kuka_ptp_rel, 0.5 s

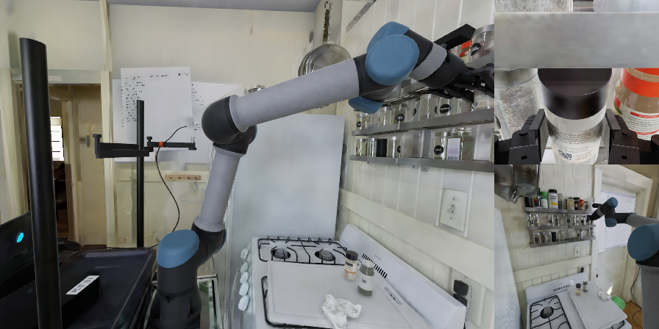R joints -215 -76 61 -141 -67 -11, 731 -233 671, 91 -16 -39, -16 -99 1, 38. Camera 66 -604 512, 21 97 -8, 98 -21 5

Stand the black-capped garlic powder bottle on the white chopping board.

PTP_REL {A1 -1.20, A2 -1.13, A3 11.30, A4 -25.42, A5 2.75, A6 6.57}
GRIP(0.2)
